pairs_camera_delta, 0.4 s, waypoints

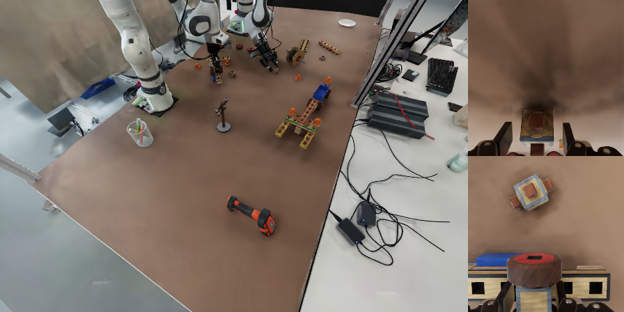R -110 -540 1204, 3 55 83, 29 79 -54, 46. L 266 -581 1287, 51 83 22, 75 -55 36, 54. Camera 765, -2 -56 -83

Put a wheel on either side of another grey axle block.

R: position x=-4 y=-21 z=-33 rotation rx=-0.4 ry=-0.1 rz=+0.9 grip=-1 | L: position x=+7 y=+10 z=+1 rotation rx=+0.0 ry=+0.8 rz=+0.8 grip=-1
